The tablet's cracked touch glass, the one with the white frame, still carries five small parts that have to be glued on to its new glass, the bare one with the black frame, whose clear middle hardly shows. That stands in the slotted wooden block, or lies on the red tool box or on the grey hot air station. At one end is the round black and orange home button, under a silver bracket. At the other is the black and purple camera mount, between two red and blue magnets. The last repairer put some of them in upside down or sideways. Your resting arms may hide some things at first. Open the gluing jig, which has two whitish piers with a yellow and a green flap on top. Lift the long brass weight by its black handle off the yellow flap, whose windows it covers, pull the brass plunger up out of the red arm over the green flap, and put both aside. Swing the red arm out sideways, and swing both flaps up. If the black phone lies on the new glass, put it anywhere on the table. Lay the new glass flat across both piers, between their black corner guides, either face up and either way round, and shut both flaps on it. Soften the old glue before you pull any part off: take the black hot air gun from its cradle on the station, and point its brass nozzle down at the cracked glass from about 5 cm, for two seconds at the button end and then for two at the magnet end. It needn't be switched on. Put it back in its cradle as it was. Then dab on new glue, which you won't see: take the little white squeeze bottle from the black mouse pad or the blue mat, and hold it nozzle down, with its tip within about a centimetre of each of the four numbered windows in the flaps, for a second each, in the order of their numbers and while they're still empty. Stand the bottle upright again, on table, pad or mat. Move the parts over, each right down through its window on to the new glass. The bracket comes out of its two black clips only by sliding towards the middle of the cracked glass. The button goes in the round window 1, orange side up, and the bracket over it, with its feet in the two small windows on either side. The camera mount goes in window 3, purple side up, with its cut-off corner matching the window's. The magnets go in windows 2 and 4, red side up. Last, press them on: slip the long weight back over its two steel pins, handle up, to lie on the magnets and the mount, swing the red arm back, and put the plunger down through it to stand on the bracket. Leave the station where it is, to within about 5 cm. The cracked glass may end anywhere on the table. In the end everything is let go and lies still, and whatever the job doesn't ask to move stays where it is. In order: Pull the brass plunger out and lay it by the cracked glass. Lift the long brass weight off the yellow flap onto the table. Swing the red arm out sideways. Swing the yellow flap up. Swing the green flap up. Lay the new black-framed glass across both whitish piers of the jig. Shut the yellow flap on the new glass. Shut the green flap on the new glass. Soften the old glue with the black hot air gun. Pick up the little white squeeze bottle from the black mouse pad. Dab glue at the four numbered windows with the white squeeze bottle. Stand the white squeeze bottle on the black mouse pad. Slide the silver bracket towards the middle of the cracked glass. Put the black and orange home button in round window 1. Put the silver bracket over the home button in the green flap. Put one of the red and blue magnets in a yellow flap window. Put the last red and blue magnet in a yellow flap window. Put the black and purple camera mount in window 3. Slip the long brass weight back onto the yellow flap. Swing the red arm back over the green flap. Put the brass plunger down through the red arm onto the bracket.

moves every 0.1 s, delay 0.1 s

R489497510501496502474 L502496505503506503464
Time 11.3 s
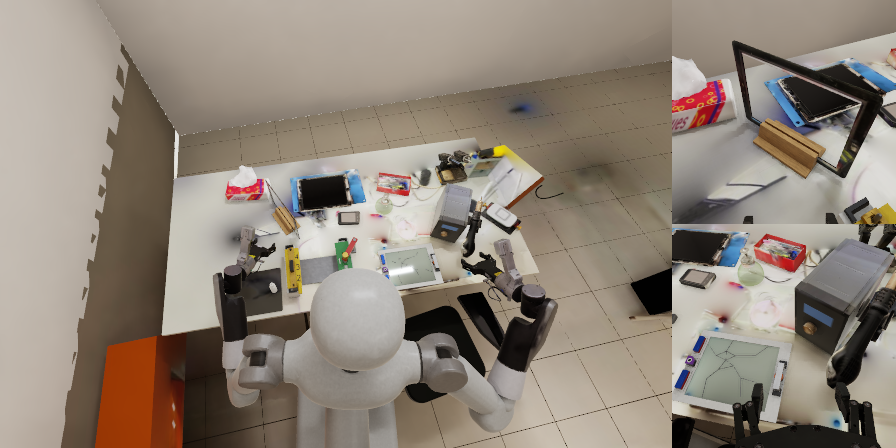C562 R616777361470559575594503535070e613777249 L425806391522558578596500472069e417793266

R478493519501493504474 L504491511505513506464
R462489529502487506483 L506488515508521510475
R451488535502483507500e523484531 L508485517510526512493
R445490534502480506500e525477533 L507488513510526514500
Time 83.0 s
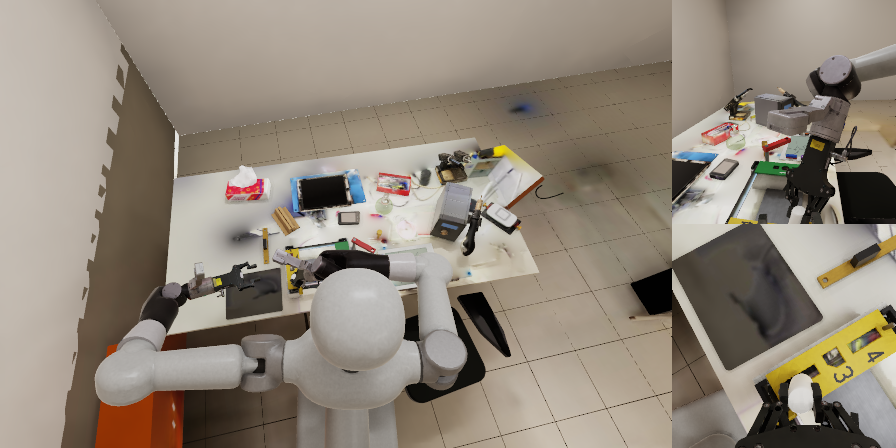C562 R454804352449584519535500593021e567753340 L428774348592517534535500406042e379710268

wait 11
R499491503
R499482506
R496486523
R493496538e493473507
R496508529e495476506
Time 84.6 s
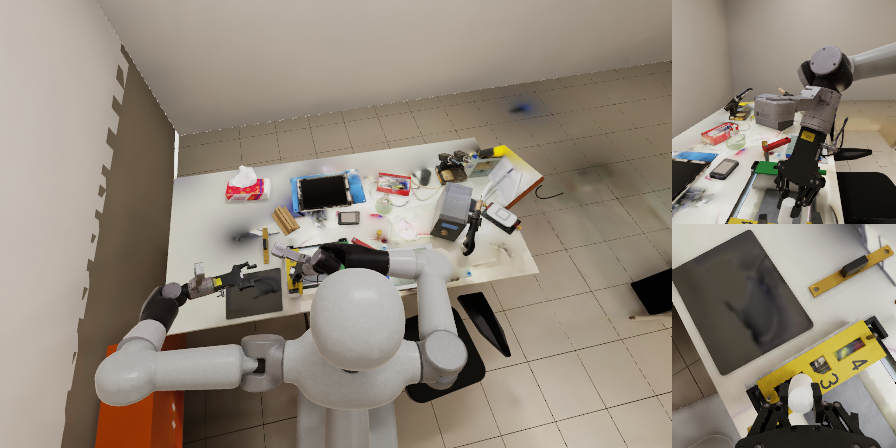C562 R453801359449584518535502594021e566749341 L428774348592517534535500406042e379710268

R500513516
R500512501
R499505499
R499501498
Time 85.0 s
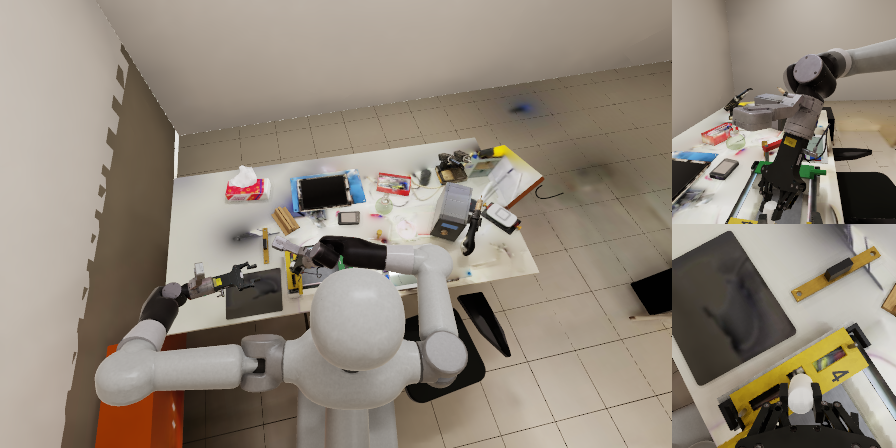C562 R453804364450584520536499593021e565745342 L428774348592517534535500406042e379710268

R499501498
R499501498
R500501498
R500501498
hold
R499501498
R499501498
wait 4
R500491503
R499483506
R496486524e493477504
R493495539e487476503
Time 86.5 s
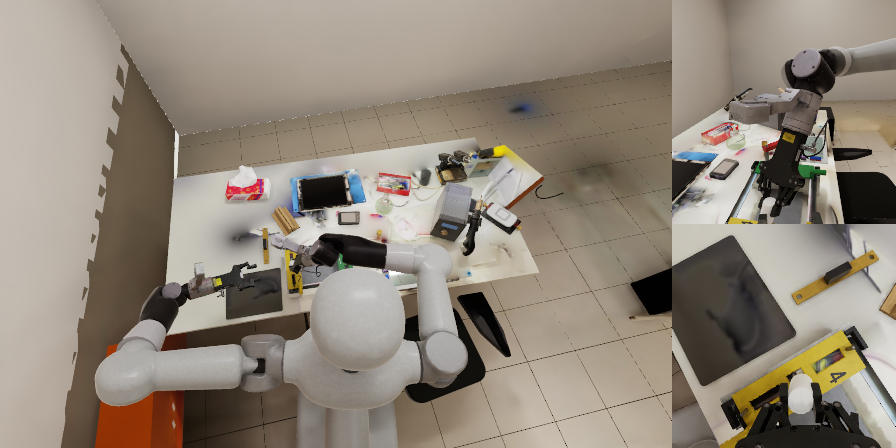C562 R451800366449584518535502594021e563742342 L428774348592517534535500406042e379710268

R498506534
R500515514
R500512502
R500505500
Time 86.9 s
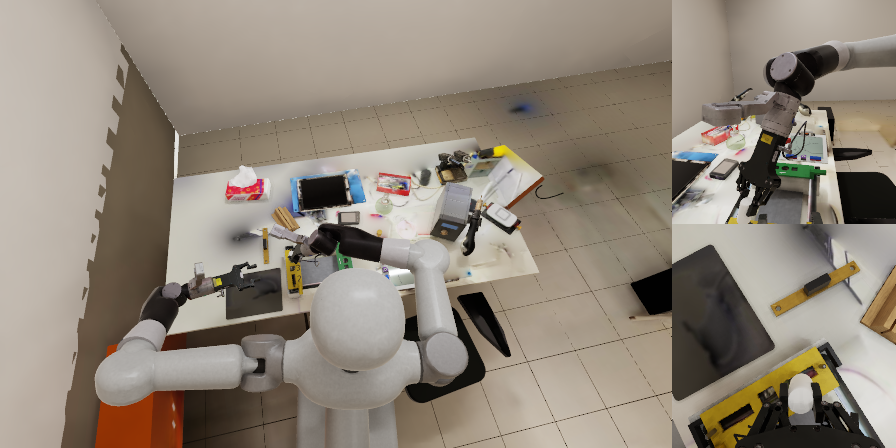C562 R451804375450584520536500593021e561739343 L428774348592517534535500406042e379710268

hold
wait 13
R500492500
R500484500
R501474498494501508500
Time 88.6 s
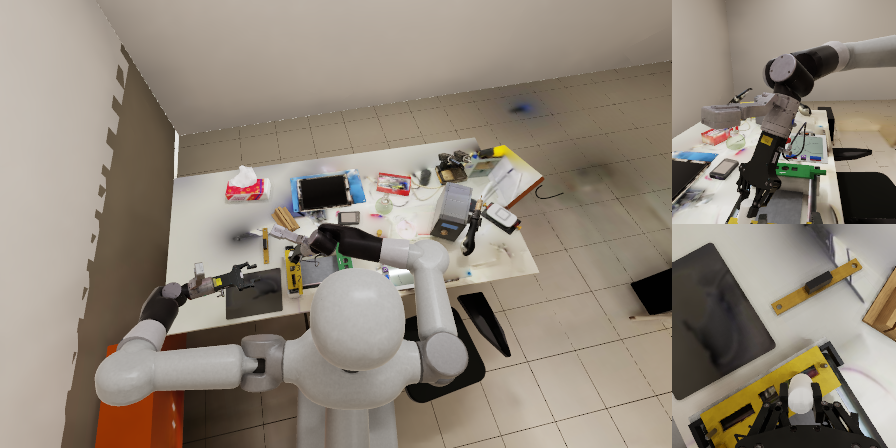C562 R451802374450584519536500593021e561739343 L428774348592517534535500406042e379710268

R502469494488502516500
R506475496484504521500
R506482493482504524500
R507486492480504524500
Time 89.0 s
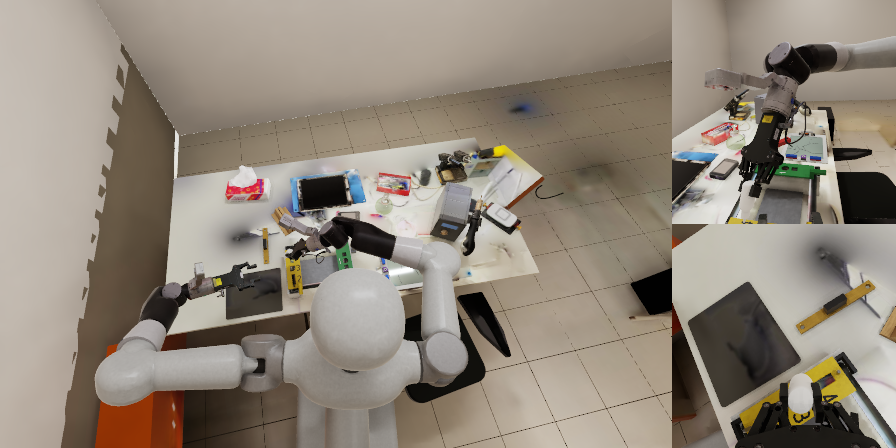C562 R450791372431572507535525590021e571742342 L428774348592517534535500406042e379710268

R507486491480504524500
R506486492481504524500
R506486491480504524500
R506486491480504524500
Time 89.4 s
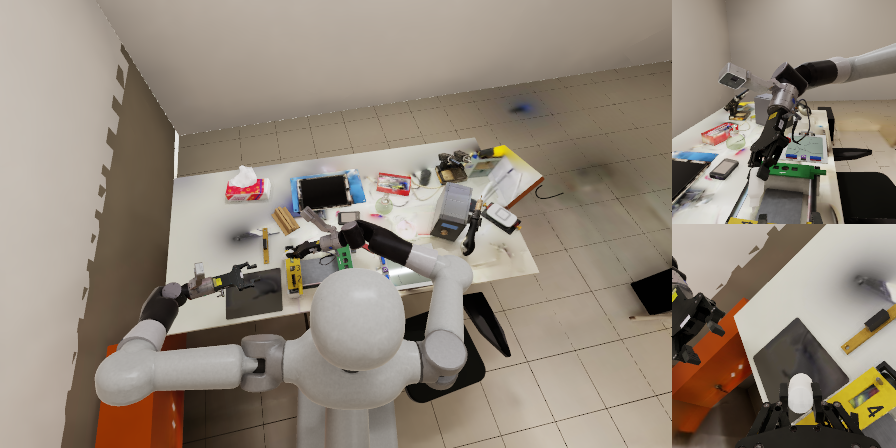C562 R451783368410543495523559577021e582753336 L428774348592517534535500406042e379710268

R506487491480504524500e512540477
R506487491480503524500e508541475 L509496504501499493500
R505487490480503524500 L517492508501497486500
R506487492480504523500 L529488513502495477500
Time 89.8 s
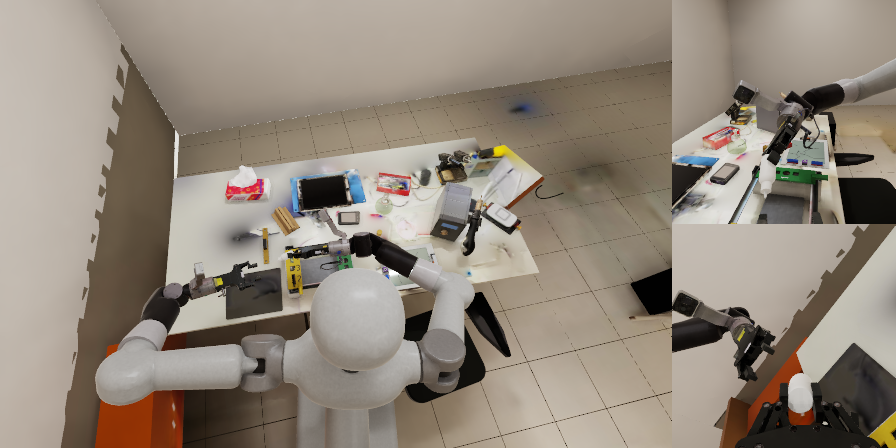C562 R453774363400501492497584555021e586769327 L431773349593509536537498407042e378714270

R506487492480504524500 L535484516504494471500
R504491493484503519500 L535489515503496477500
R502495494488501513500 L531495513501498486500
R501497497494501506500e495513489 L526498511501499494500
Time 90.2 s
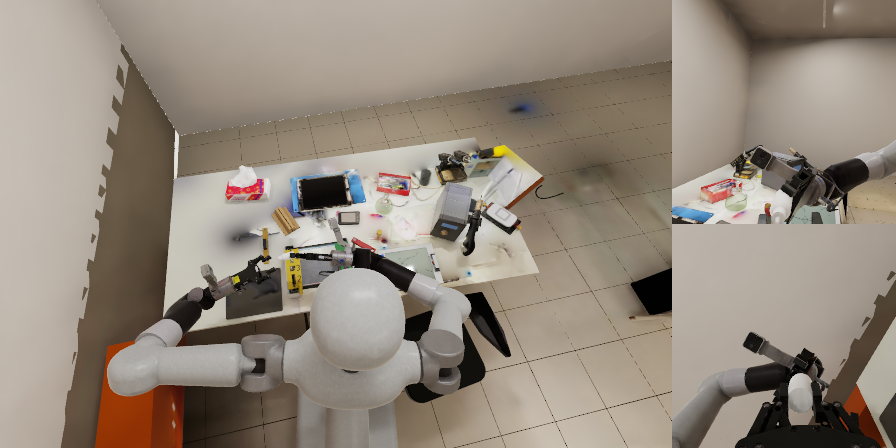C562 R455770361403475498476590537021e586778320 L443768355589481542541490409042e377725273

Re498508493 L524501509
L522501509
R499499498 L522500510
R499499498 L514499506500501499494
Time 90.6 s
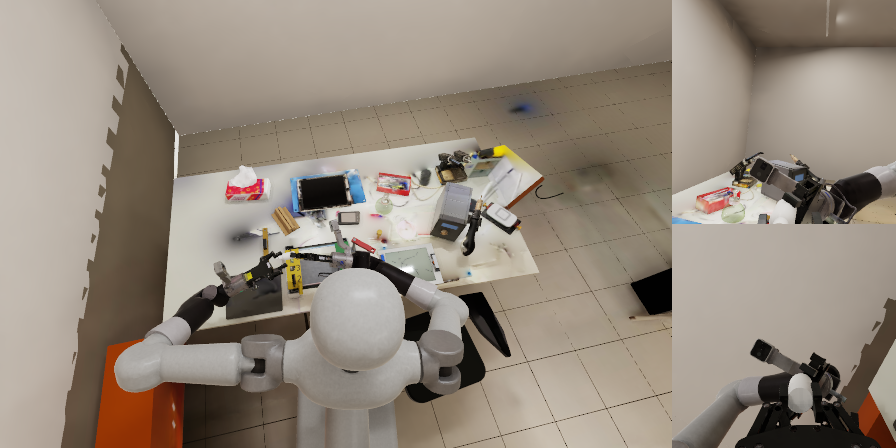C562 R455770361404472500474590534021e585781318 L453770359588479543541489410042e377731275

L505498502500501499494
L501498500500500500488
L501498501501500500488
L500499501501500500488
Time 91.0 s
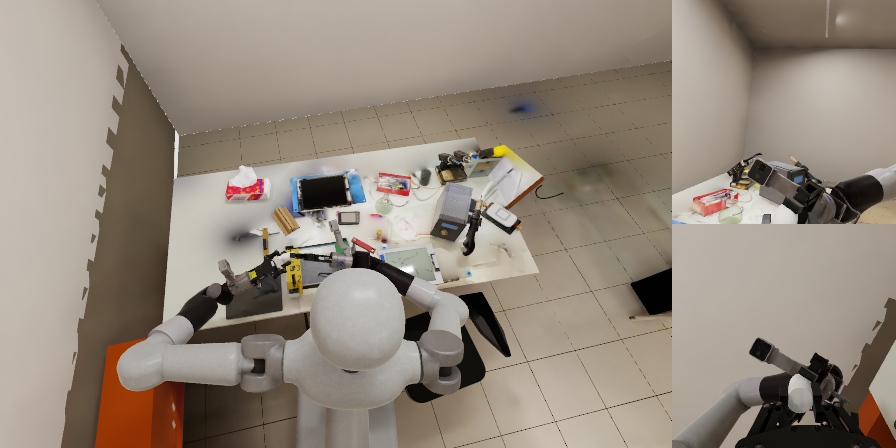C562 R455770361404472500473590534021e585781318 L454769359588478542541488409033e377733276

L500499501501500500488
L500499500500500500488
L500499500500500500488
L500499500500500500489
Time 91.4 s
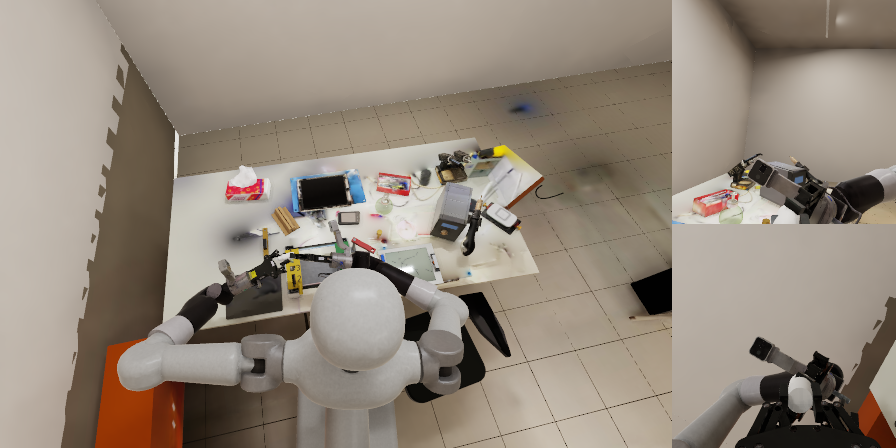C562 R455770360404472500473590534021e585781318 L454769360588478542541489409018e377733276

L500499501500500500491
L500499501500500500491
L500499500500500500494
L500499500501500500494
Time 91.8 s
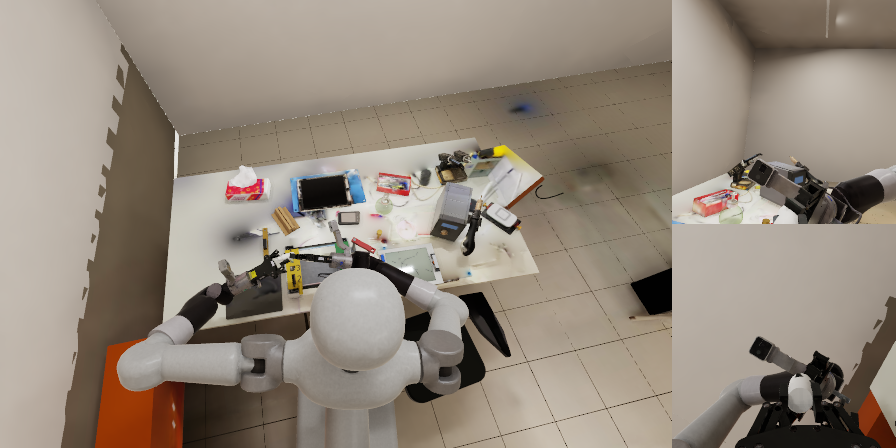C562 R455769360404472500473590534021e585781318 L454769360588478542541489409015e377732276

L500499500501500500504
hold
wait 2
R501500501500500500523
R501500501500500500523
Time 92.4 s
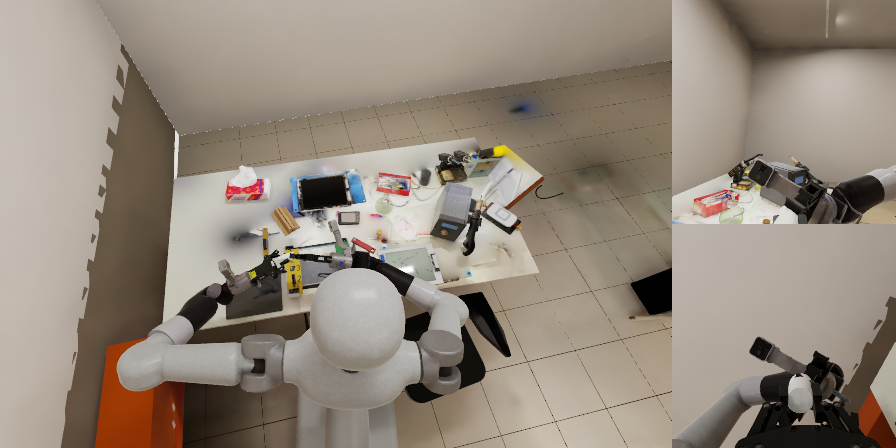C562 R455769360404472500473590534024e585781318 L454769360588478542541489409015e377732276

R500501500500500500517
hold
hold
hold
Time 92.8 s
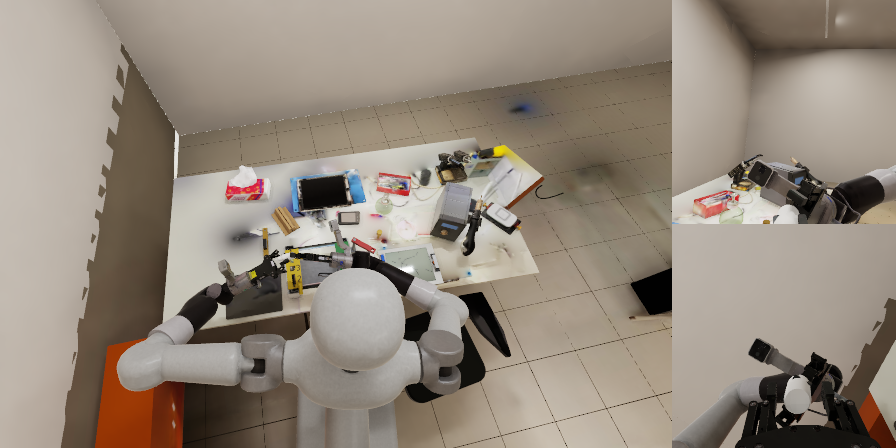C562 R455770361404472500473590534044e585780318 L454769360588478542541489409015e377732276

hold
R506500502 L492500497
R513501505 L483499493499501500500
R529505509506500497500 L477514493495506511500
R541508511511499494500 L478530493491511522500
R554511512519499488500 L478533496492512527500
